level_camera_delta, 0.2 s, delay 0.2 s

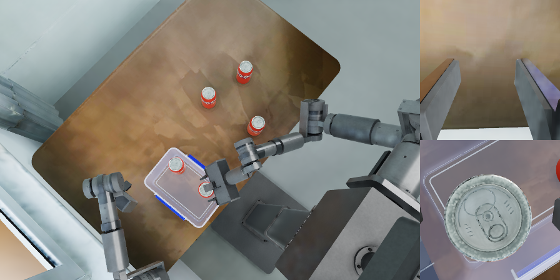R -16 1181 43, -49 85 -19, -35 1 94, 80. L -324 1164 15, 7 100 -6, 79 -10 -60, 33. Camera 1316, 0 98 20, 100 0 0

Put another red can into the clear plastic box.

R513463585500520506500 L503499503500500500499
